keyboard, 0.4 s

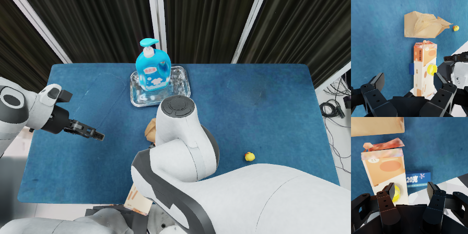R -27 728 110, -9 97 -22, 92 -1 -40, 56. L -263 676 197, 60 78 -14, 74 -62 -27, 82. Camera 863, -1 93 36, 100 1 0

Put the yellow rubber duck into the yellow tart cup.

R> d102 f12 w51 q14
